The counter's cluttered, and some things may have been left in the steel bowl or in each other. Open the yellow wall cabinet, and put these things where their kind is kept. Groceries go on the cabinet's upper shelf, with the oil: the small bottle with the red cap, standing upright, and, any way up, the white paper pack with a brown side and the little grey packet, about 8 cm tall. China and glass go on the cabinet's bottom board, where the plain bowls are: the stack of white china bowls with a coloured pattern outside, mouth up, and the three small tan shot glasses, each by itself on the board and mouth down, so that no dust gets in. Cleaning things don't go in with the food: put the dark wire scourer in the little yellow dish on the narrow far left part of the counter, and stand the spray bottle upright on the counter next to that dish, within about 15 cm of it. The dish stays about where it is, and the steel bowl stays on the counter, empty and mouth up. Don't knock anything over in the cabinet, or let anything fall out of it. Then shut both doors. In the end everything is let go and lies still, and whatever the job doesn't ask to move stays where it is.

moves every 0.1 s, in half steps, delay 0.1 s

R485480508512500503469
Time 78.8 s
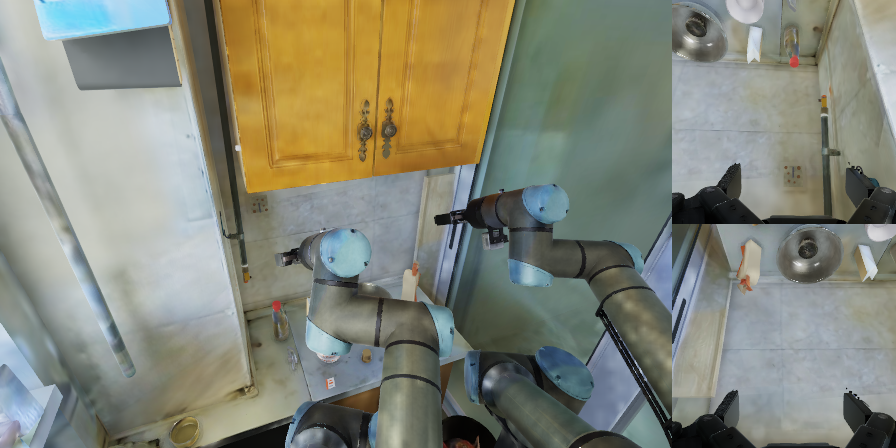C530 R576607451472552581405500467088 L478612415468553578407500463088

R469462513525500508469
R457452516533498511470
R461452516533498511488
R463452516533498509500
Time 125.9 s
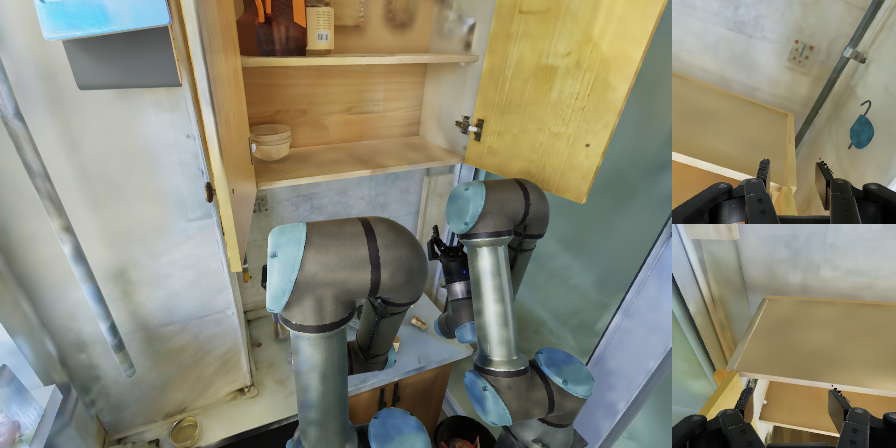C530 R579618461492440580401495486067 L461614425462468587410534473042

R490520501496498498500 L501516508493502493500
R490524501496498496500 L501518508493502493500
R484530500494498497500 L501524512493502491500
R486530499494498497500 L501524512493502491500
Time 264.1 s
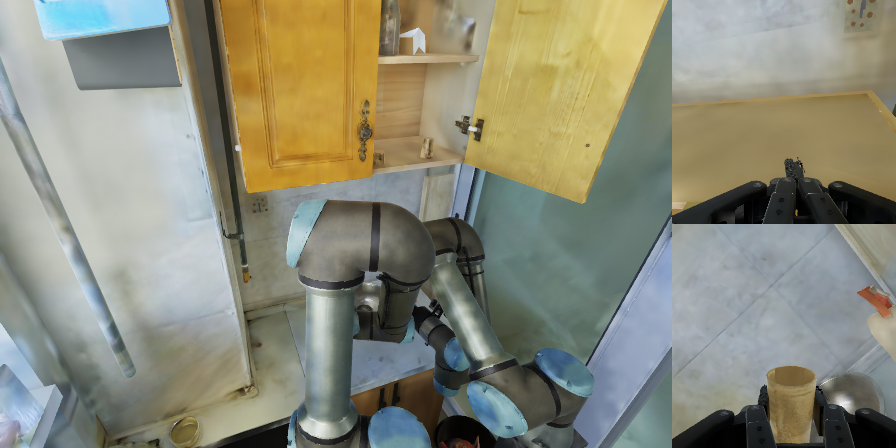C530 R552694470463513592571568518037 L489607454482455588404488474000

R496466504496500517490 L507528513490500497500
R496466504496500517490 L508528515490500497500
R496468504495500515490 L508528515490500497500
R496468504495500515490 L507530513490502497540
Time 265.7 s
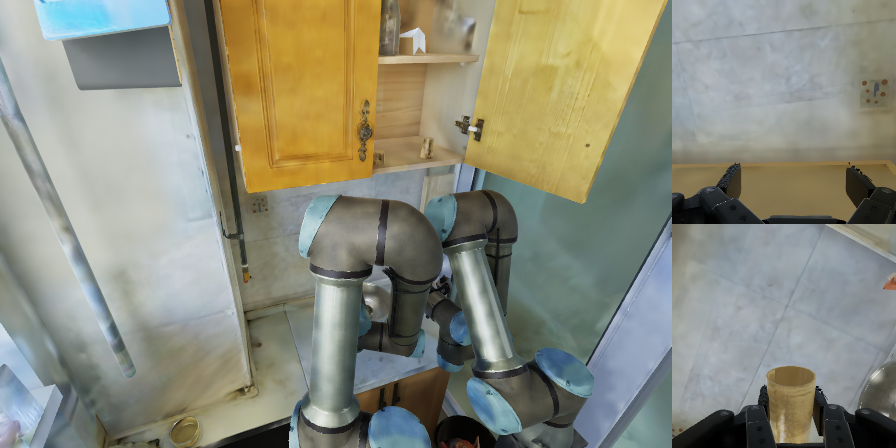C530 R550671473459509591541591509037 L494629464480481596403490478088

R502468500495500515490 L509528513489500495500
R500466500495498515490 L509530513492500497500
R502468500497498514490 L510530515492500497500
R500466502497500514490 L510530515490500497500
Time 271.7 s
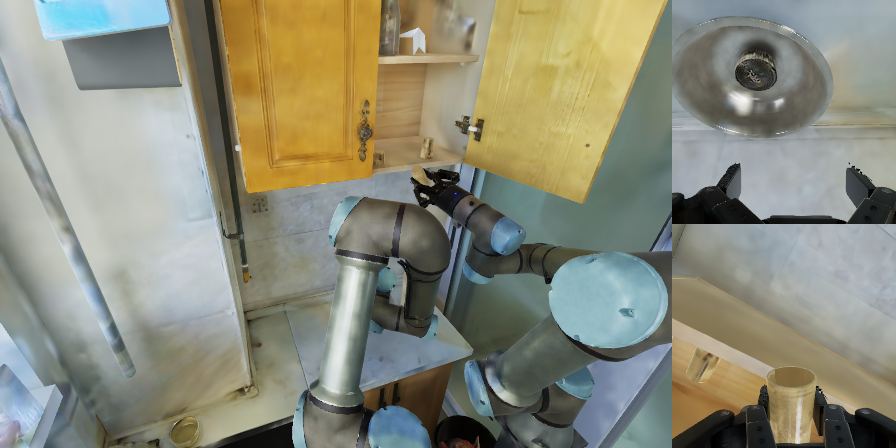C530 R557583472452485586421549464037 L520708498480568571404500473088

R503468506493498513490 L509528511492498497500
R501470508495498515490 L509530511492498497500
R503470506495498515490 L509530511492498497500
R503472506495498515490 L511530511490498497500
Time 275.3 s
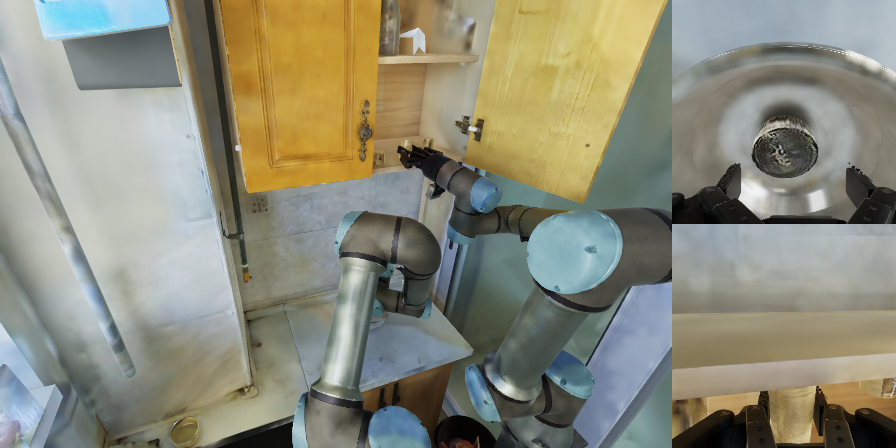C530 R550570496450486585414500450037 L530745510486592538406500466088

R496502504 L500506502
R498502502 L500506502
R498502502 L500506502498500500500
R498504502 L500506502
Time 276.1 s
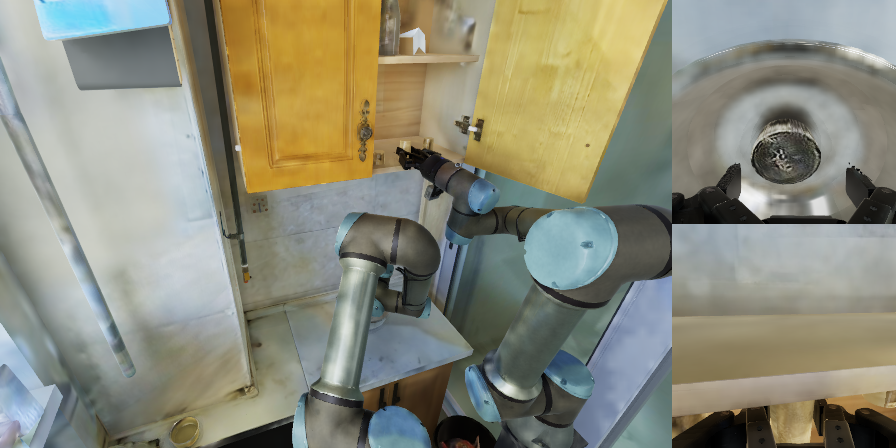C530 R549571497450486585414500450037 L530748511486592536406499465088

R496504502 L500506502
R496504504 L500506502
L500504500
hold
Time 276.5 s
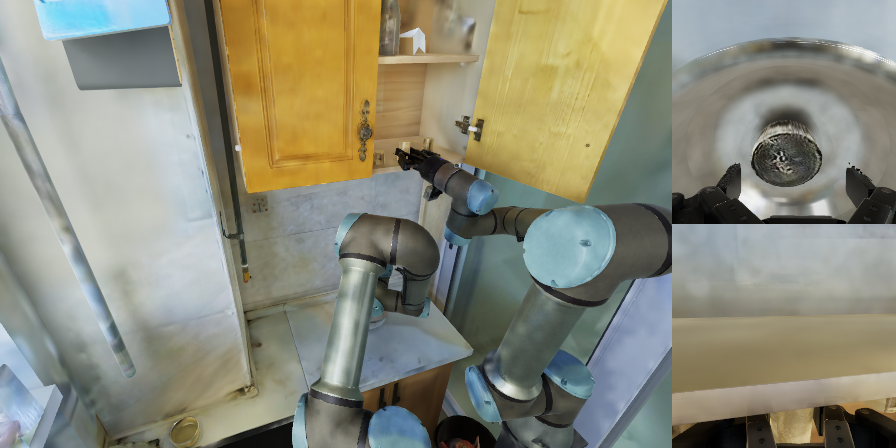C530 R549572498450486585414500450037 L530749511487593535406500465088

hold
hold
R500500500500498500522
R500500500500498500522
R502500500500500502522
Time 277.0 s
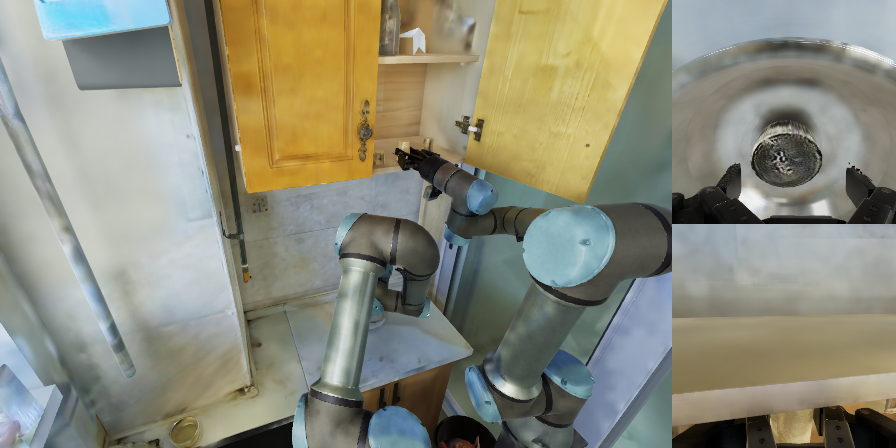C530 R548572498450486585414501449041 L530749511487593535406500465088

R502500500500500502514
hold
hold
hold
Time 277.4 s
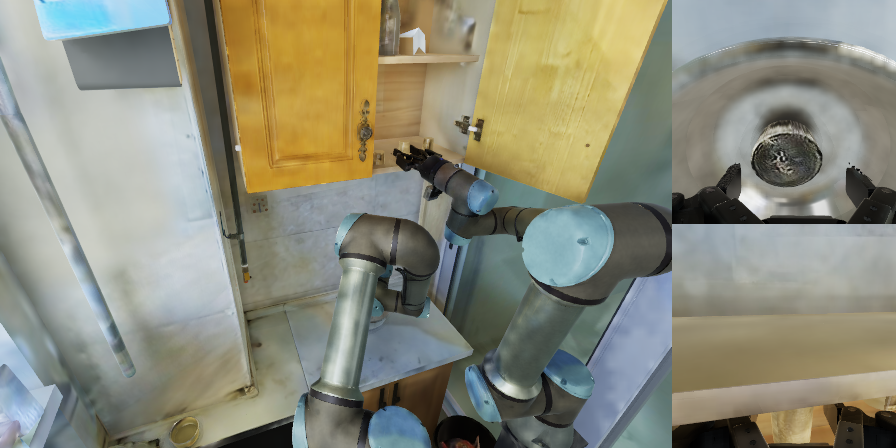C530 R549571497449485585414500449059 L530749511487593535406500465088

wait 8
L500512504
L499522508
L499530508
L497530508
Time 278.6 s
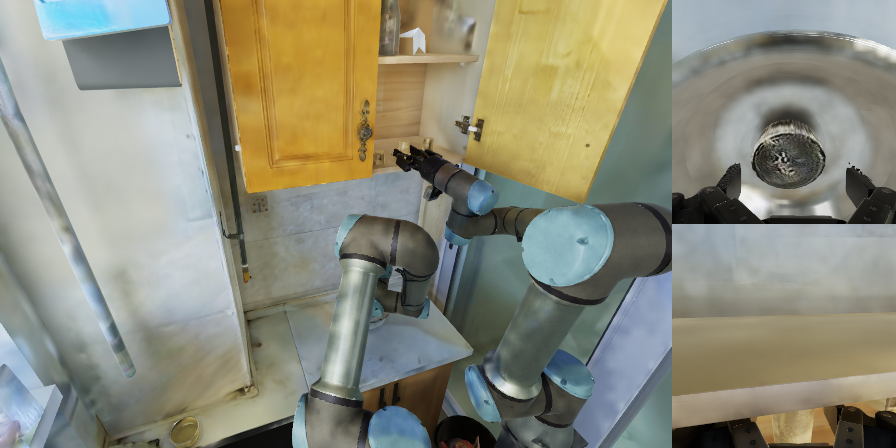C530 R549572498449485585414500449059 L530751512487593536406500465088

L499532508
L497530508
L499530508
L497532510
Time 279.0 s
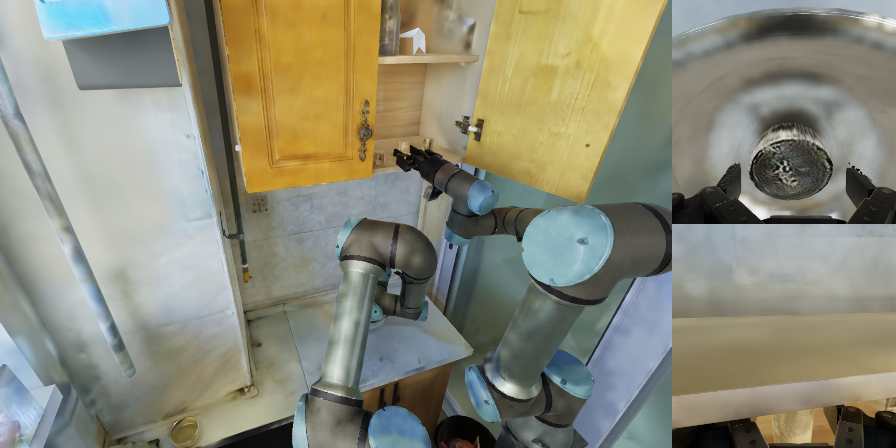C530 R549572498449485585414500449059 L529755514487593536406500465088

L499530508
L498520504498500500460
L500508500498500500460
L500504498498500500460
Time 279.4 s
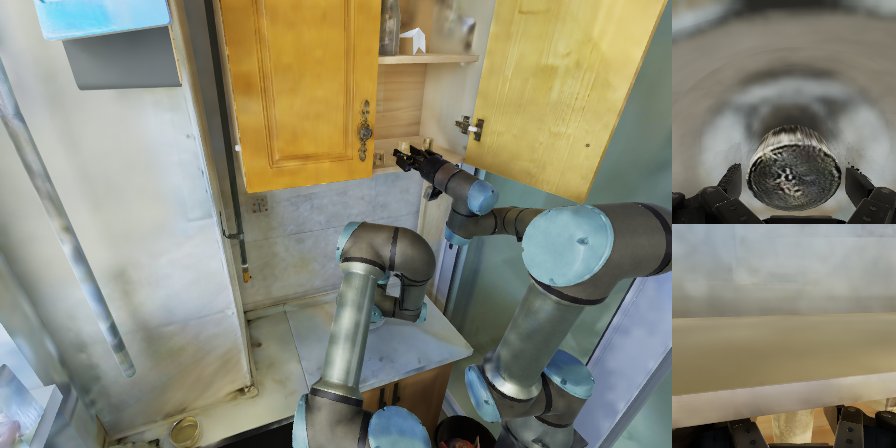C530 R549572498449485585414500449059 L529759516487593535406500465079

L500504496500500500460
L500504496500500500460
L500504496500500500460
L500504496498500500460
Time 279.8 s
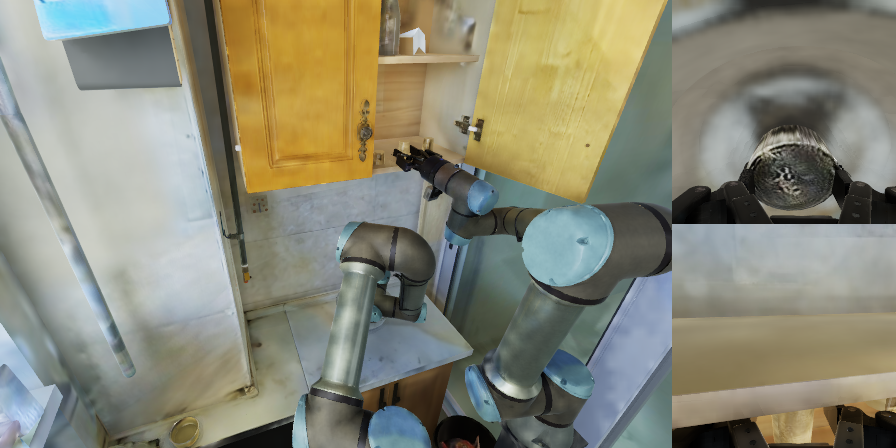C530 R549572498449485585414500449059 L529759516487593536406500465065

L500504496
L500504498
hold
hold
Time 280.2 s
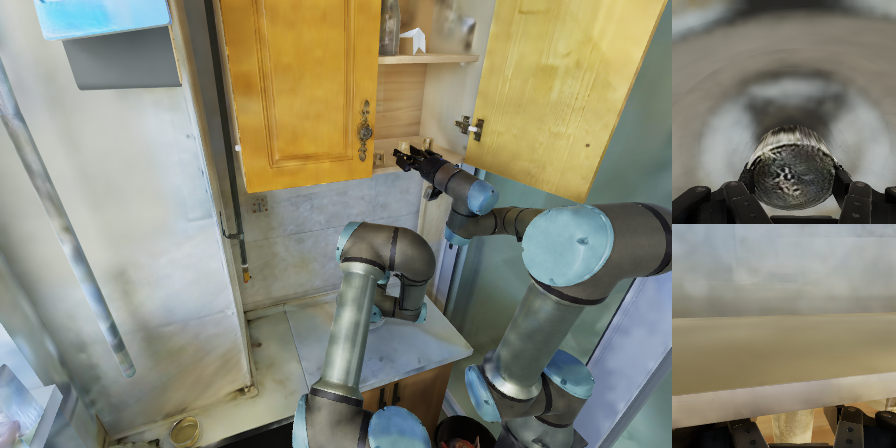C530 R549572498449485585414500449059 L529759515487593535406500465065

L498486498
L498470498
L500446498
L500436500
L500416500
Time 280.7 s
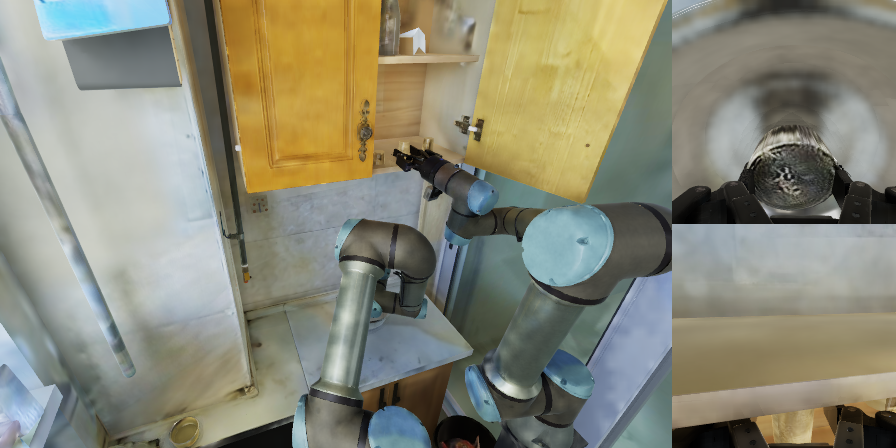C530 R549572498449485585414500449059 L529753515487593535406500465065

L502404500
L502432500
L500472500
hold
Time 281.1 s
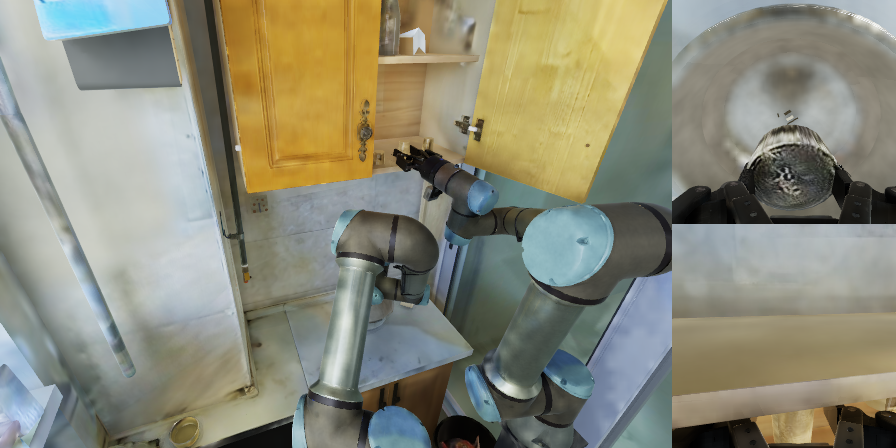C530 R549572498449485585414500449059 L529740515487593535406500465065

hold
R505500489 L498496496
R512500479 L495490494
R517500470 L493486493500498500490
R517498470 L493484493
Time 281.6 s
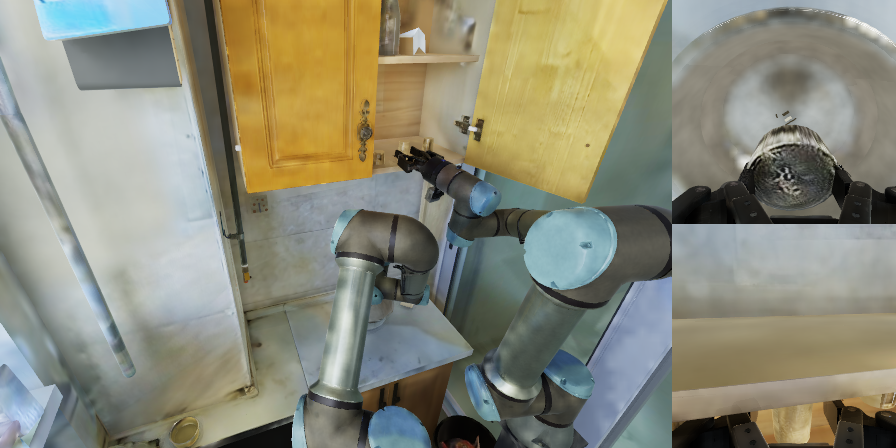C530 R550572495449485585414500449059 L529739515487593535406500465065

R515500470 L493484491
R515498470500502498500 L493482493
R514500475 L493484493500498500490
R516496476502502500500 L489486487
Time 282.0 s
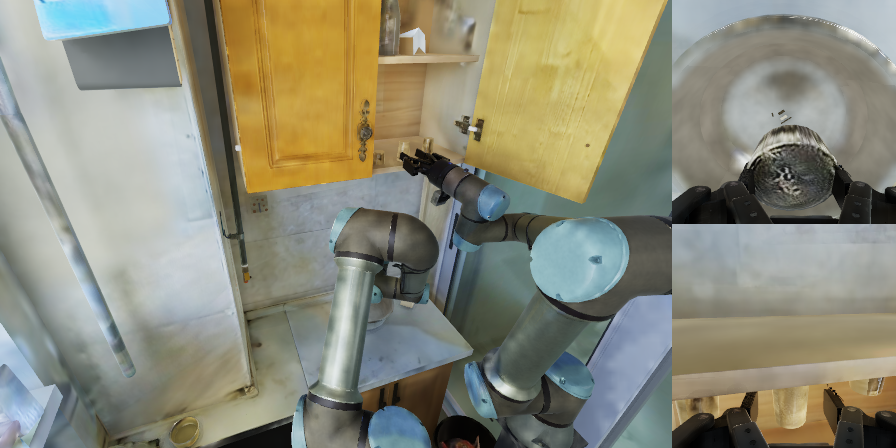C530 R553572490450486585414500449059 L528736513487593535407500464065

R518496480504502502500 L482486482500496500490
R520494478506504501500 L480486478
R518496478506504501500 L480484480
R520494478506506501500 L480484478500498500490
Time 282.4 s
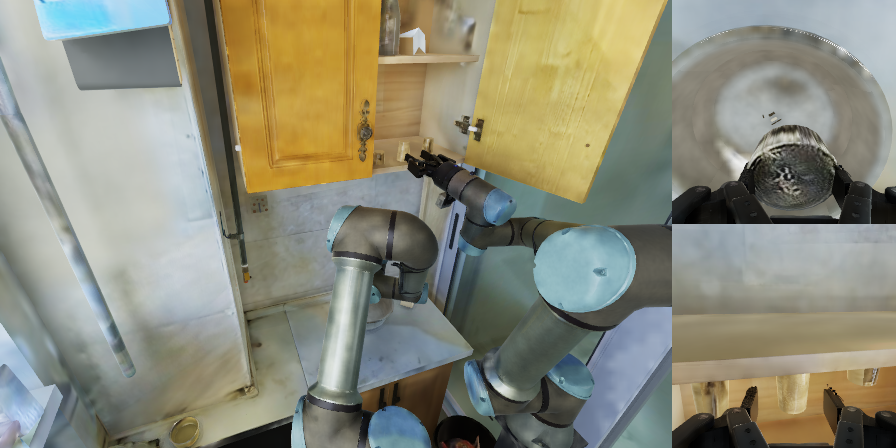C530 R556572487451484586413501451059 L525734510486593534407500463065

R520494480506504501500 L480484480
R520494480506504499500 L480484478500496498490
R511496487 L487490487
R515498488506504501460 L486492485
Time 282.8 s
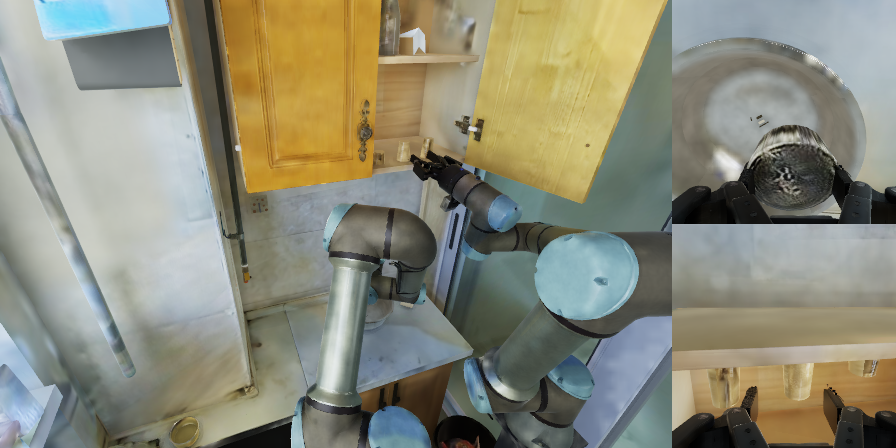C530 R559572483454481587412502453059 L521732506486593534408500461065

R521502490506506501460 L484494483
R529506487508508501460 L480490476500498500490
R527506487508508501461 L480490478
R527504487508508501478 L480490476500496500490
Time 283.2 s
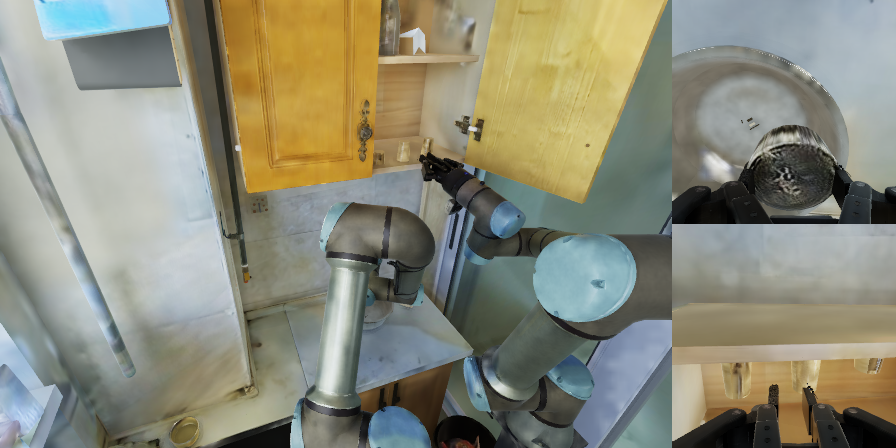C530 R563572481457477587410503456019 L518731502486593533408500460065

R529504489508508503485 L478492476
R529504489508506501500 L478490476
R521504492506504501500 L484492483
R522508494504506502500 L484494483500498500490
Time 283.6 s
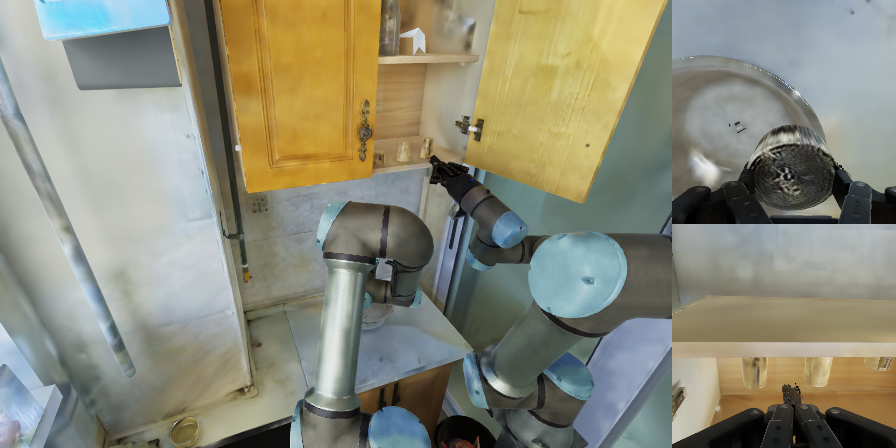C530 R568573479461472588408504461000 L514730498485593533409500459065

R523508494506506501500 L484496481
R530512495508508501500 L480496478500496498490
R530512495508506501500 L480496478
R530514495506508503500 L480496478
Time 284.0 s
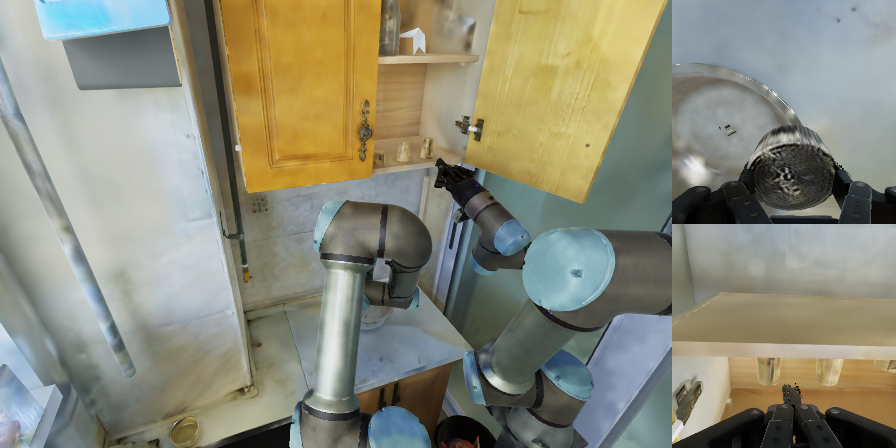C530 R573575478465468588407505465000 L511729494485593532409500458065

R530512495506508501500 L480496478500498500490
R530512497506508501500 L480496478
R528512497506506501500 L480496480
R528514497506506501500 L480496480500498500490
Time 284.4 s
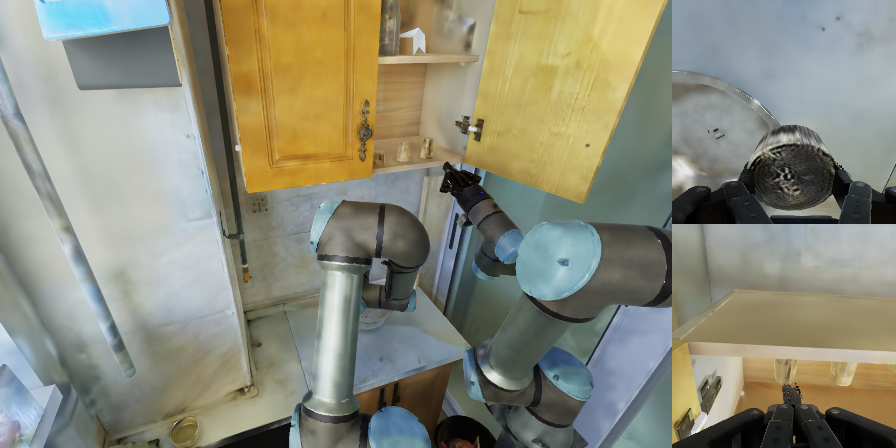C530 R578578478470464588405505469000 L507729490485594532410501457065

R528514497506506501500 L482496478
R530514497506508501500 L480498476500498500490
R528514497506508501500 L480498476500498500490
R530514497506508501500 L480498478
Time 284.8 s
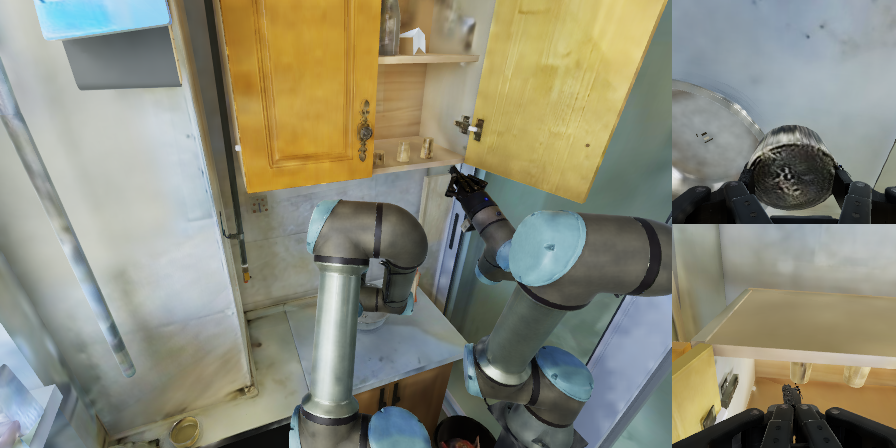C530 R584580477474461588404505474000 L504729486485594531410500456065

R530514497506506501500 L480498478500498498490
R530514497506506503500 L480498478500498498490
R524512498506506501500 L482498480
R526512499504506502500 L482498480500498500490
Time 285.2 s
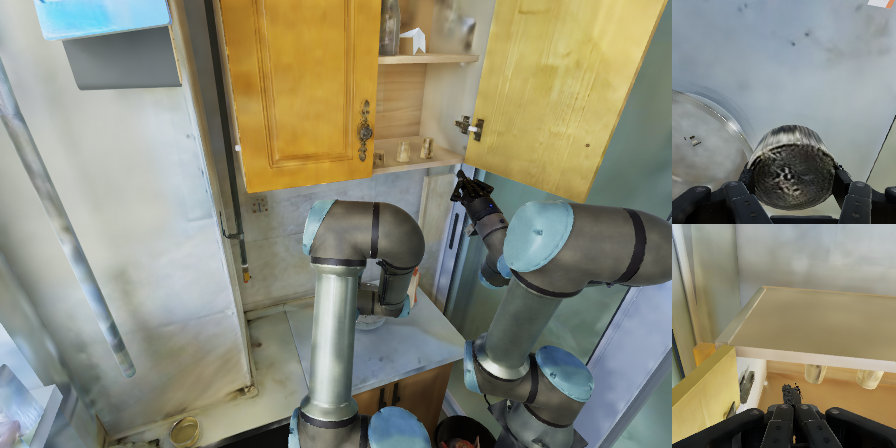C530 R589583477478457588403505478000 L500729482485594531411501455065

R528512499504506502500 L482500480
R530514499506506501500 L480500478500496500490
R528514497506508501500 L480500478
R530514497506508501500 L480498476
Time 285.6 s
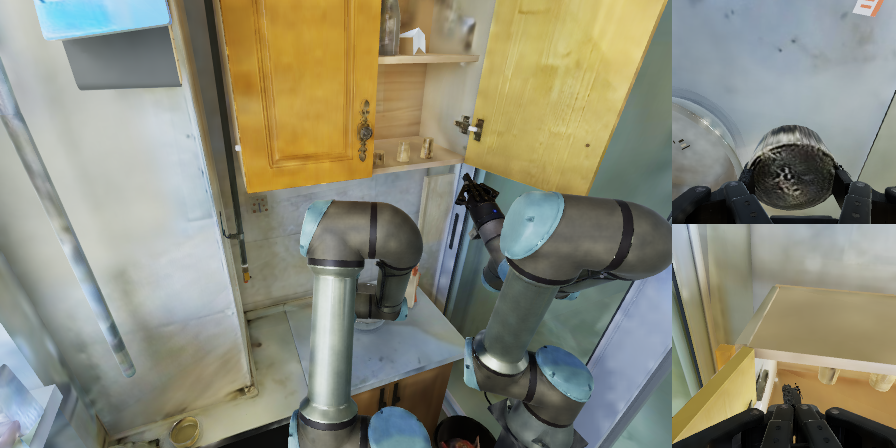C530 R594585476482454587402505482000 L496729478485594530412501453065

R530512497506508501500 L480498476500498500490
R530514499506506501500 L480498476
R526512497504506502500 L482498480
R526512497504506502500 L482500480500498500490
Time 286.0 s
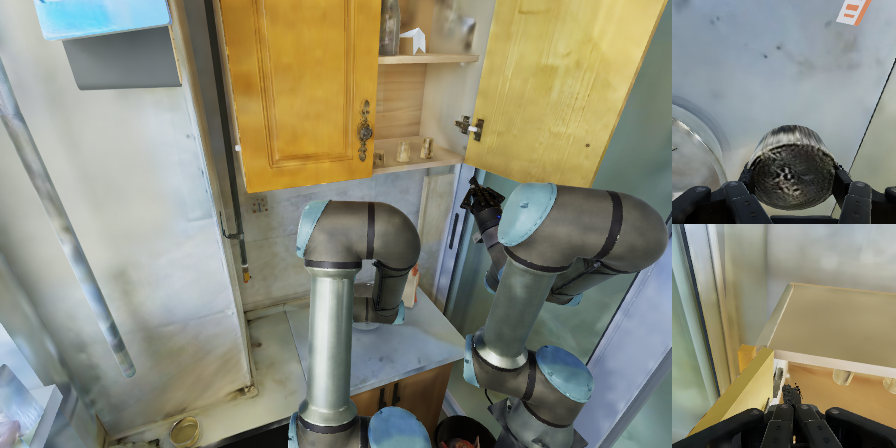C530 R599588476486451586401505487000 L493729473484594530412501452065

R528510497506506501500 L482500480
R532510499506506501500 L480500478498496500490
R532510499506508501500 L480498478
R530510499506508501500 L480500478
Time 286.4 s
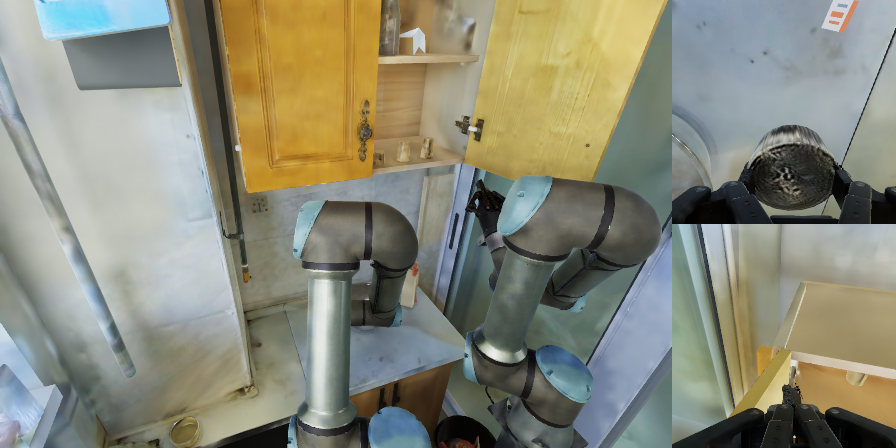C530 R605590476490448585400504491000 L489730470484594529413500451065

R530510499506508501500 L480500476500498498490
R532510499506506501500 L480500478
R530510499504506502500 L482498478
R530508499506506501500 L482500478500498500490
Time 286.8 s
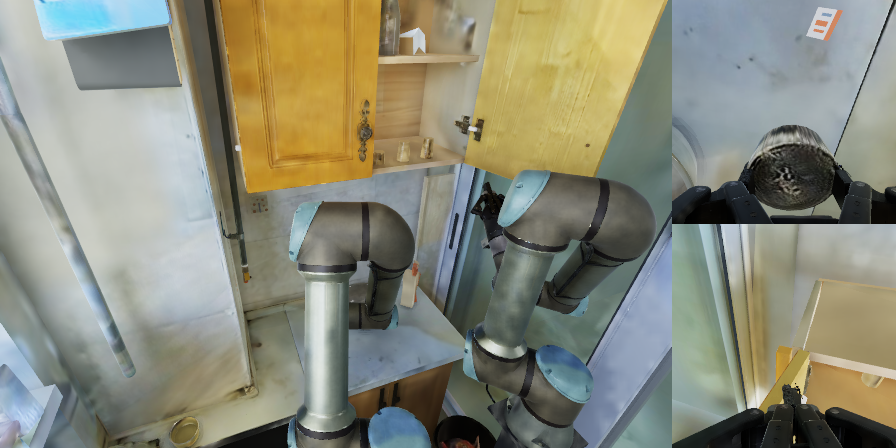C530 R610592476495444583400504496000 L486730465484595528414501450065

R530504499506506501500 L482500478
R534502499508508501500 L480500478
R534502499506508501500 L480498478500498500490
R534502499506508501500 L480500478
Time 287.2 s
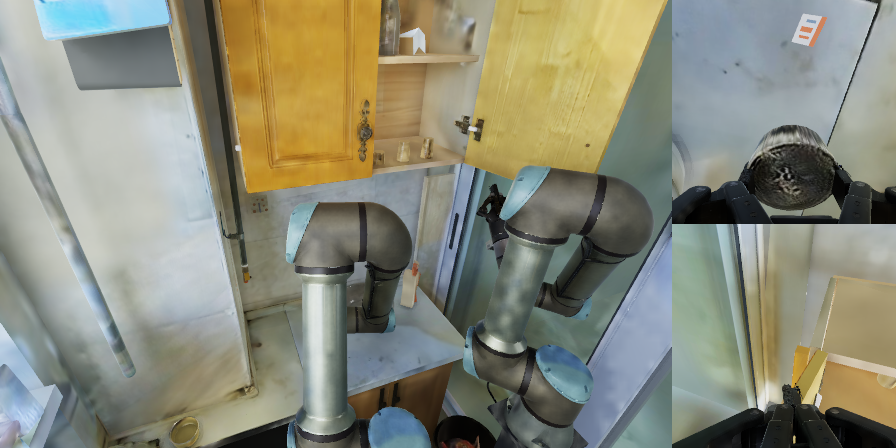C530 R616593475499441581400503500000 L482730461484595528414501449065

R534502499506506501500 L480500478
R532502499508506499500 L480500478500498500490
R530502499506506499500 L482500478
R530502499508506499500 L482500478500496500490
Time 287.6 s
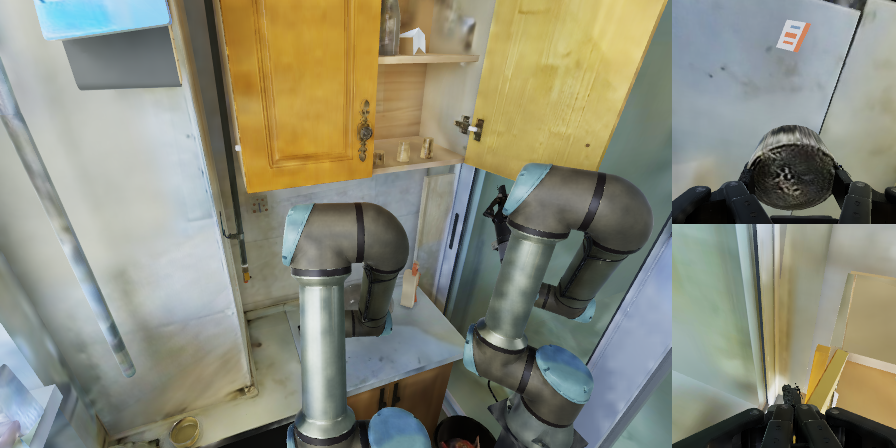C530 R622594475502438578400502505000 L478731457484595527415501448065

R532500499508506501500 L480500476
R534498499510508501500 L480498476
R532498499508508501500 L480500476500498500490
R532498499508508501500 L480500476
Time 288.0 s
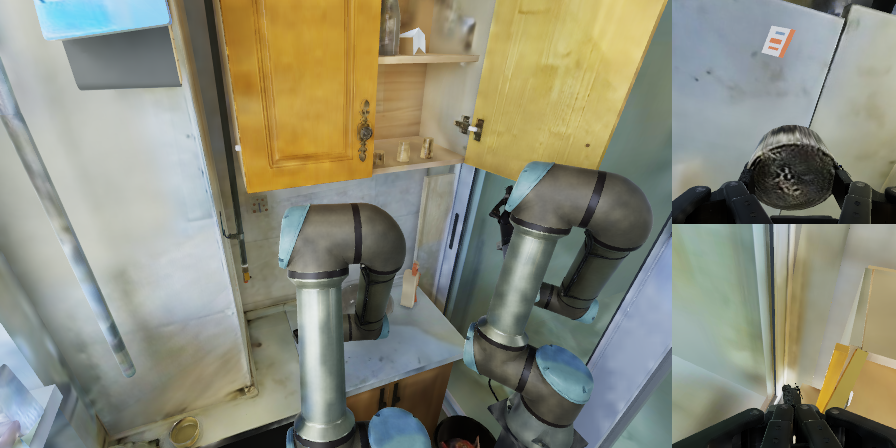C530 R628594475506434575400501509000 L475731452483595527416500446065

R532498499508506499500 L478500476500496500490
R532498497510506499500 L480500476
R526498497508506499500 L484500481
R516494498506504501500 L484500479
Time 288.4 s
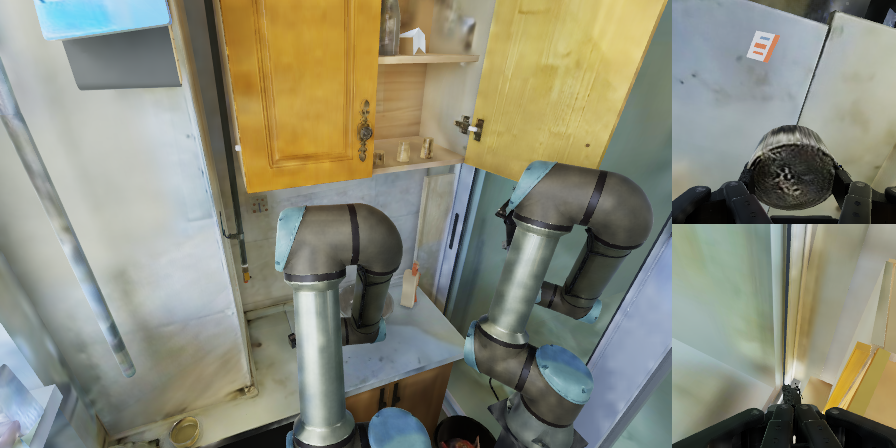C530 R634594475509430571401501513000 L471731448483595527417500445065

R508490499 L482500480500498500490
R504488500504502500500 L480500476
R504486500 L480500476500496500490
R504484500 L479498474
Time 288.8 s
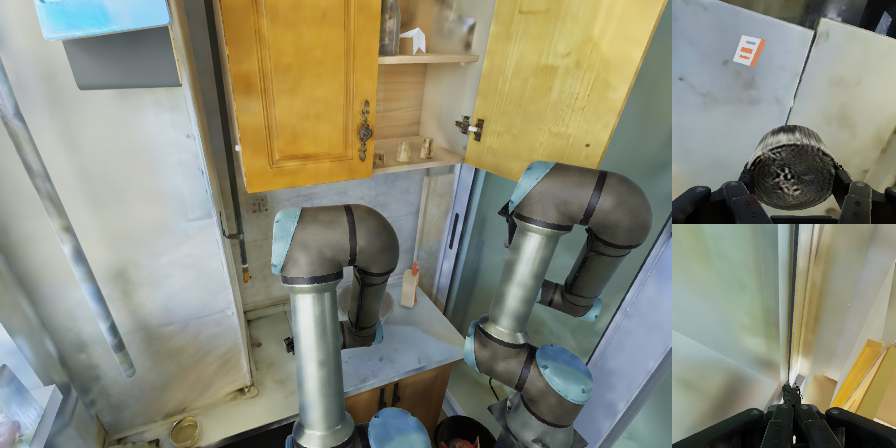C530 R636592474511429569401500515000 L468732444483595526417500444065

R504484500504502500500 L480500476
R504484498 L480500476500498500490
R502488498 L484500481
R500484498 L484500479
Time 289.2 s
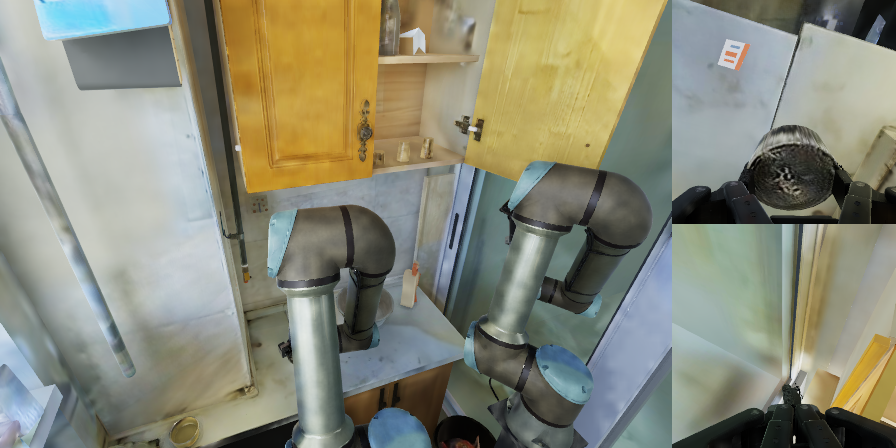C530 R637590474511427568401500516000 L464732439482595526418500443065

R500476500 L482500480500498500490
R500470498 L478500476
R500470498 L480500476500496500490
R498470498 L480500476
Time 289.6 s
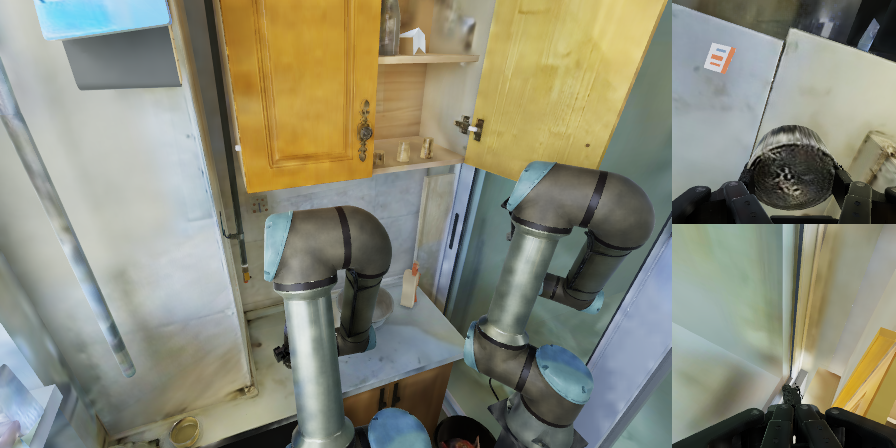C530 R637586474511427568401500516000 L460732435482595525419500441065

R498468500 L480500476
R498470500 L478500476500498500490
R498476498 L484500481
R489486491 L484500481
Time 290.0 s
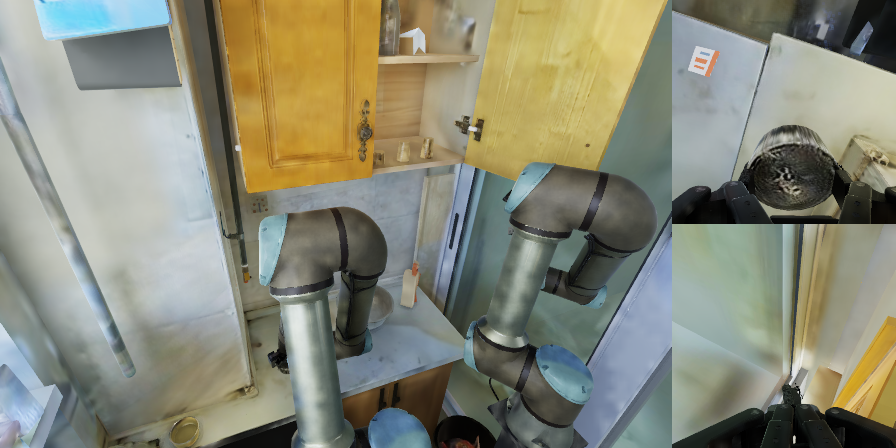C530 R637581475511427568401500516000 L457732431482595525420500440065

R481494486 L484500479500498500490
R474498480 L477500474
R474498480 L480500476500496500490
R474498480 L478500476
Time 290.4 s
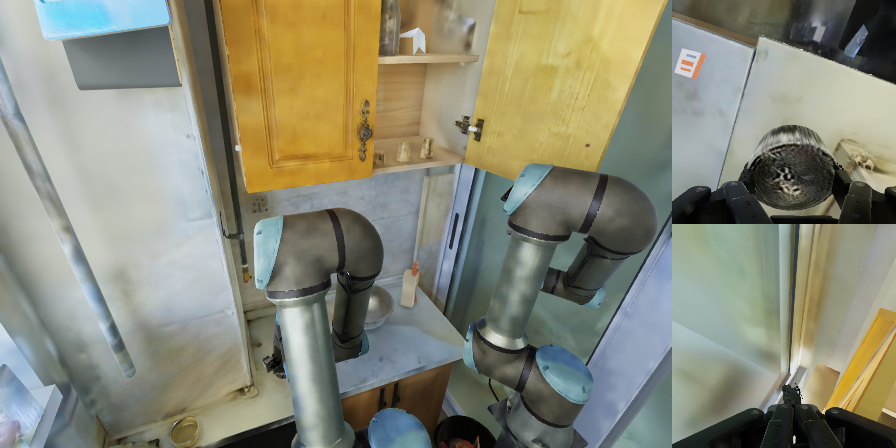C530 R634580472511427568401500516000 L453733427481595524421500439065

R474498482 L480500476
R476498480 L478500476500498500490
R480496484 L484502481
R479498486 L484502481500496500490
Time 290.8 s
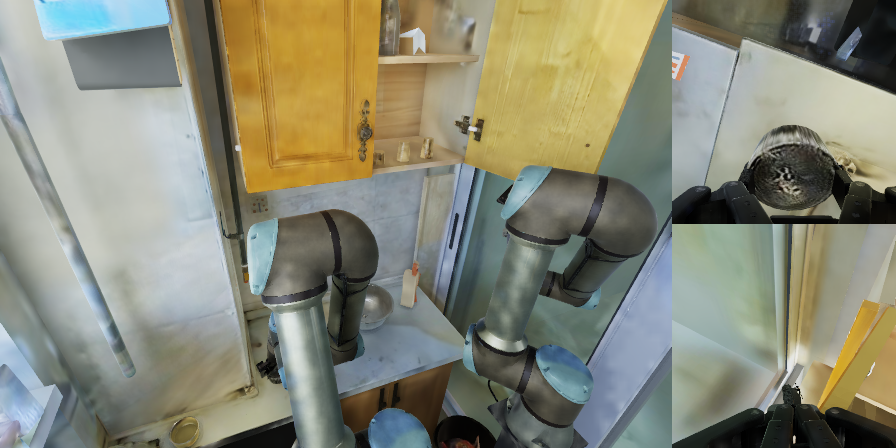C530 R630580469511427568401500516000 L449733423481595524422500438065

R475498486 L484502481
R470498483 L480502478
R470496481 L480502478500498500490
R468498483 L478502478
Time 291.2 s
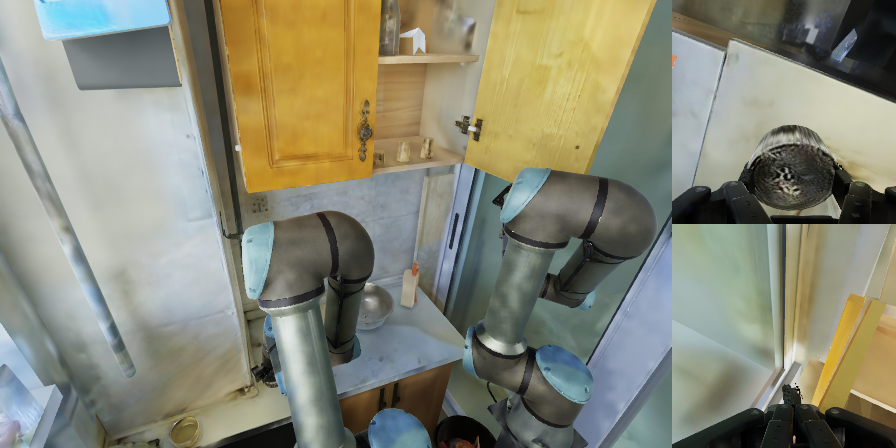C530 R625580467511427568401500516000 L446733419481595524423500437065

R468498483 L480502478500496500490
R468498483 L478502478
R472498483 L480502480
R471498487 L478502480500498500490
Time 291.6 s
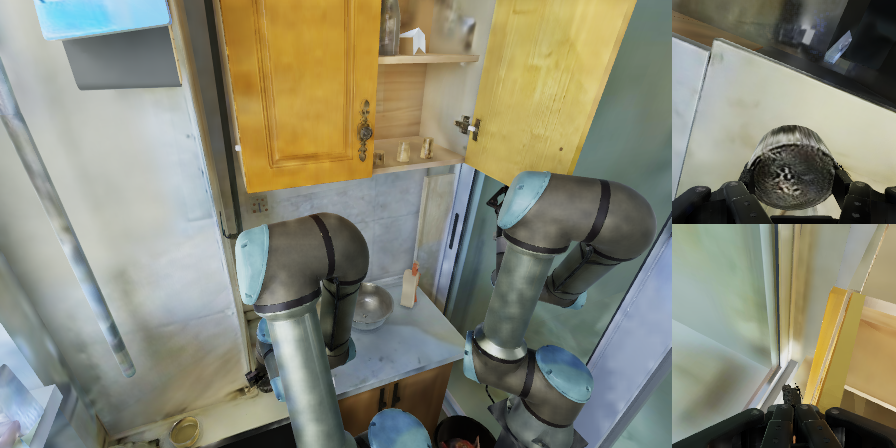C530 R620580464511427568401500516000 L442733415480595523424500435065

R471498491 L476502482
R467498491 L474502480500496502490
R469500493 L474502480
R467500493 L474502480
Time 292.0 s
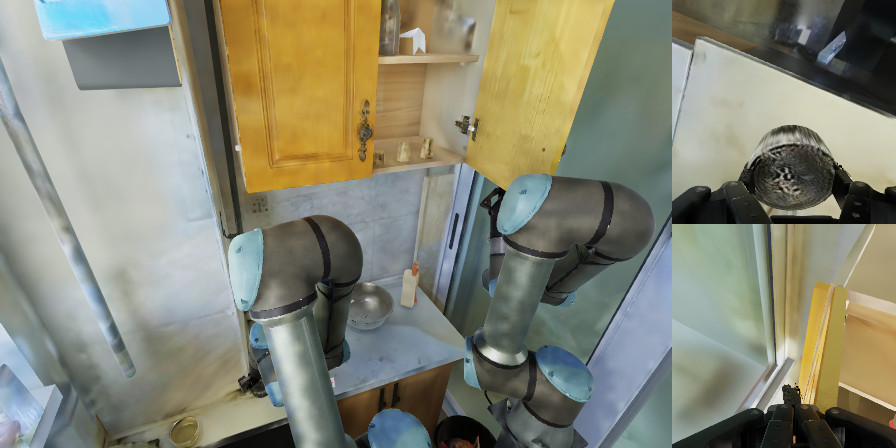C530 R614580462511427568401500516000 L438734412479595523425500434065

R469498495 L474502480500498500490
R469498493 L474504480
R478498496 L481502486500496500490
R476500498 L481502486
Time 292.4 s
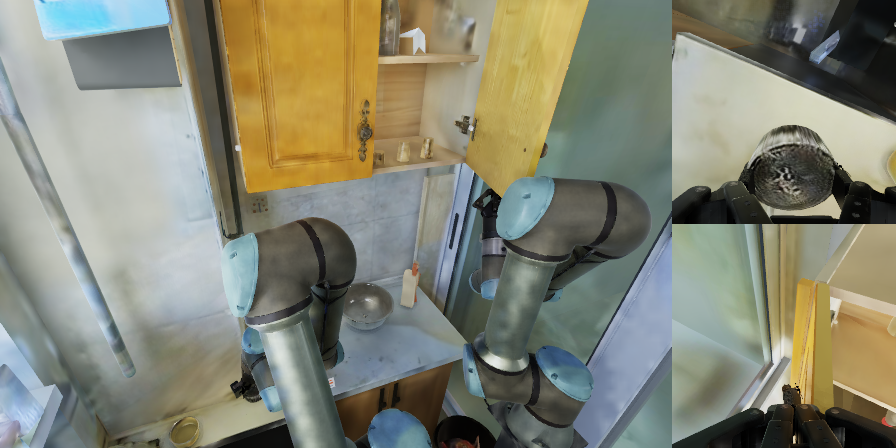C530 R609580461511427568401500516000 L433734408479595523426500433065

R474500501 L477502488
R468500501 L470502485500498500490
R468498501 L471502487500496502490
R468498501 L472502485
